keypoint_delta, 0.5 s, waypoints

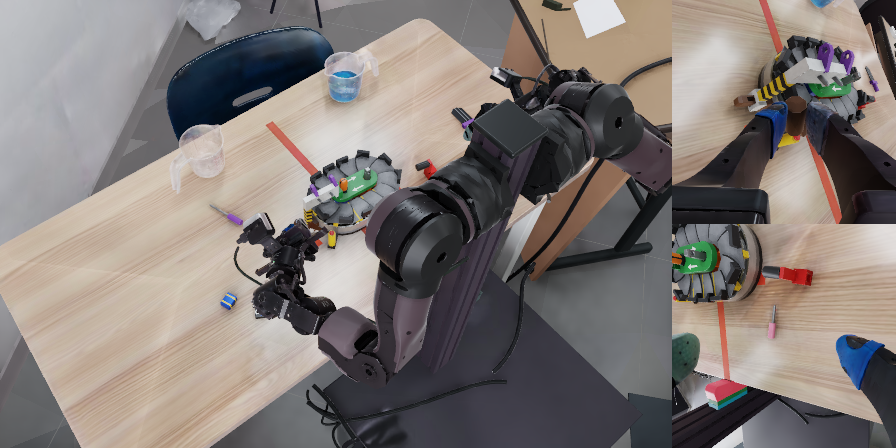R 283 950 803, -66 75 6, 68 56 47, 92. L -73 985 619, 12 36 92, 75 -64 15, 13. Camera 1105, 0 85 53, 100 0 0

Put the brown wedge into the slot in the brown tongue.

R499499502495496501502503502 L479517515503502496515471509
